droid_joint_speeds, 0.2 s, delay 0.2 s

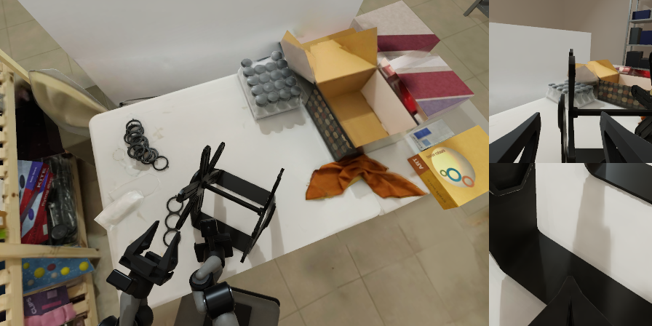R joints 20 -2 -37 -102 -7 43 13, 468 101 23, 67 29 -68, 38 -92 -1, 0. L joints 46 47 3 -146 20 -14 9, 428 170 255, 96 -21 18, -21 -98 1, 51. Torso joints 607. Base. Camera 426 -4 804, 33 7 -94, 23 -97 1

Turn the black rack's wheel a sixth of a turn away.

[0.00, 0.00, 0.01, 0.05, -0.01, -0.11, -0.01, 1.00, -0.35, -0.23, -0.19, 0.24, -0.05, 0.08, -0.04, 0.44, 0.000, 0.000, 0.000, 0.00]
